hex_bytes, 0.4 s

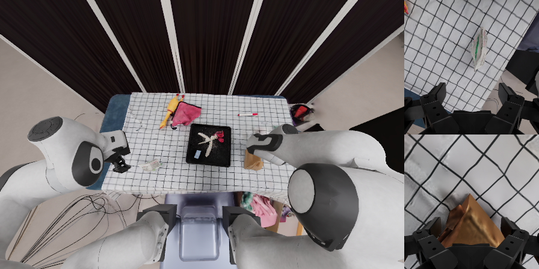R 367 823 220, 0 100 -1, 62 -1 -79, 85. L -343 589 124, 0 100 0, 44 0 -90, 75. Camera 852, 0 92 38, 100 0 0

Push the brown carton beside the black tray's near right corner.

62E7E28047EF7F97A50008008008008008008001DB
